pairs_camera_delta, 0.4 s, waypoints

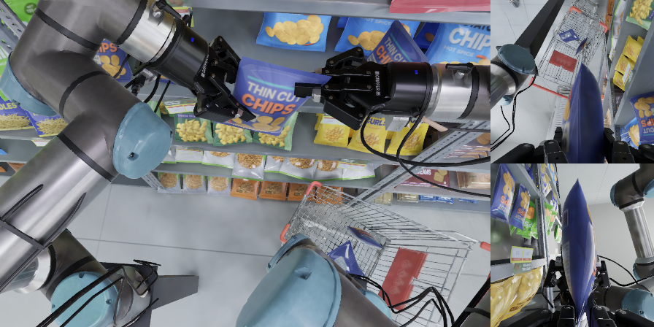R 85 -117 503, -99 -8 11, -12 90 -41, 15. L 6 -100 561, 70 37 61, 12 -90 41, 45. Camera 840, 0 -31 -95

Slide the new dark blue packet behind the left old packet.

R: position x=+0 y=+0 z=+0 rotation rx=-0.1 ry=-0.5 rz=-0.1 grip=-14 | L: rotation rx=+0.2 ry=-0.3 rz=-0.4 grip=+32
